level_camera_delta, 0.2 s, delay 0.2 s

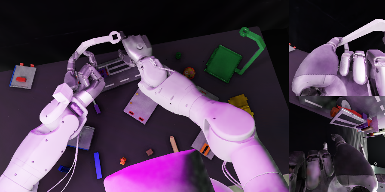R -87 961 497, -43 76 48, -8 50 -86, 31, tips -50 -74 200, -48 -114 200, -28 -77 98, -6 -78 91, 12 -85 82. L -196 796 385, -21 -32 92, 92 24 29, 14, tips -43 86 193, -44 108 193, -26 79 99, -6 81 93, 13 87 83. Camera 1059, 0 96 30, 100 0 0

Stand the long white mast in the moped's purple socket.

R497501499500500500499 L537526516475496455486t500499500i500500500
